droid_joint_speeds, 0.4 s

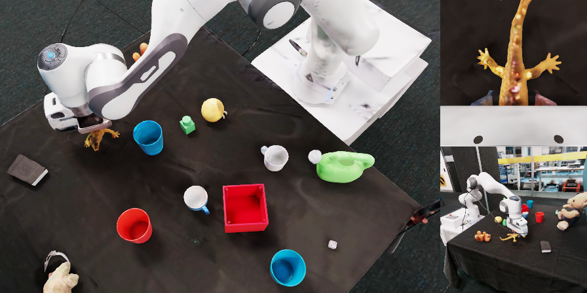R joints -19 41 -3 -80 3 122 -43, 678 -270 46, 0 -1 -100, -91 42 0, 35. Camera 739 318 851, -30 -33 -89, -74 67 0

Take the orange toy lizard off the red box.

[-0.01, 0.00, 0.01, -0.01, -0.01, 0.01, 0.00, 0.65]
